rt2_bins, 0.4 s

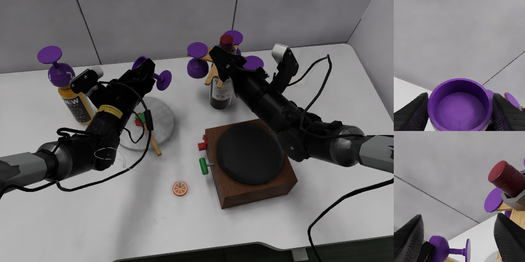R 434 -98 255, 89 46 -4, 23 -52 -82, 62. L 465 78 212, 92 -36 -15, -18 -73 66, 55. Camera 17 1 694, 51 -5 -86, -10 -99 0

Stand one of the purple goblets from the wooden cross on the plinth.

0 136 103 123 82 106 151 91 142 125 102 184 129 112 138
